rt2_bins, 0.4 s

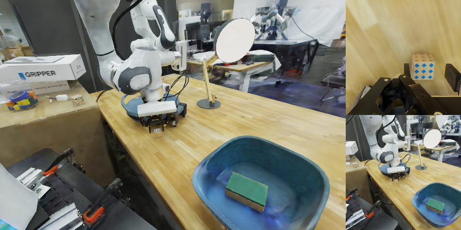R 491 -21 37, 7 8 -99, -70 72 1, 53. Camera 65 -417 423, 72 51 -48, 55 -84 -6

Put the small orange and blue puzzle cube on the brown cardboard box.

0 128 128 125 128 128 128 99
